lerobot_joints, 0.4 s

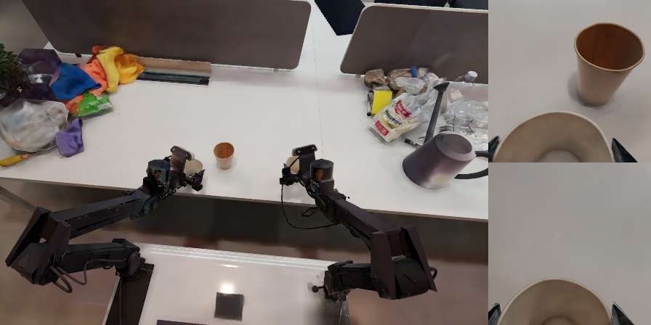R joints 17 77 30 18 -3 -2, 365 -178 100, 80 31 -51, 37 -93 0, 73. L joints -21 69 21 20 2 3, 320 168 97, 79 -37 -49, -42 -91 1, 73. Camera -124 -31 871, 53 3 -85, 9 -100 2
{"right_j1.pos": 17.1, "right_j2.pos": 77.3, "right_j3.pos": 30.0, "right_j4.pos": 18.3, "right_j5.pos": -3.3, "right_j6.pos": -2.3, "right_grip.pos": 83, "left_j1.pos": -21.2, "left_j2.pos": 69.1, "left_j3.pos": 21.2, "left_j4.pos": 20.0, "left_j5.pos": 2.3, "left_j6.pos": 2.8, "left_grip.pos": 83}

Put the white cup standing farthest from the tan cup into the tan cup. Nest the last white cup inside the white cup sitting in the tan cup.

{"right_j1.pos": 21.9, "right_j2.pos": 77.1, "right_j3.pos": 47.8, "right_j4.pos": -0.6, "right_j5.pos": -10.7, "right_j6.pos": -6.9, "right_grip.pos": 81, "left_j1.pos": -14.8, "left_j2.pos": 58.0, "left_j3.pos": 34.0, "left_j4.pos": -5.6, "left_j5.pos": 11.4, "left_j6.pos": 8.1, "left_grip.pos": 80}
